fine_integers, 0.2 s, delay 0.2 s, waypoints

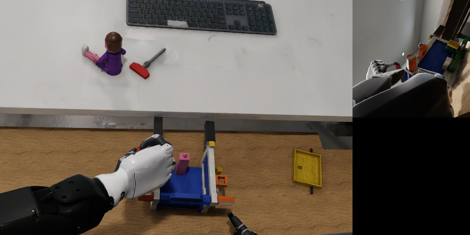R 304 -41 -43, 73 49 47, 55 0 -84, 23, tips -22 93 166, -23 137 174, -27 102 120, -46 104 116, -64 103 111. L 377 144 79, 85 -3 -52, 1 -100 7, 50, tips -6 83 166, -6 149 177, 7 99 121, 26 105 118, 44 109 116. Camera 8 192 713, 57 -13 -81, -2 -99 14
30364,-4102,-4326,-10878,3740,-11550,2275,-2171,9258,16625,-2289,13705,17436,-2697,10190,12040,-4558,10408,11589,-6388,10252,11107,37713,14353,7861,26864,664,15067,4996,-615,8261,16619,-564,14946,17663,656,9920,12145,2571,10548,11808,4427,10860,11561

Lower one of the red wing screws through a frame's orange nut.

30362,-4153,-4299,-10950,3732,-11494,2817,-2167,9331,16598,-2284,13651,17421,-2697,10190,12039,-4558,10408,11589,-6388,10252,11107,37676,14130,7106,26866,592,15001,0,-616,8244,16621,-564,14940,17663,658,9918,12153,2571,10548,11807,4429,10858,11570
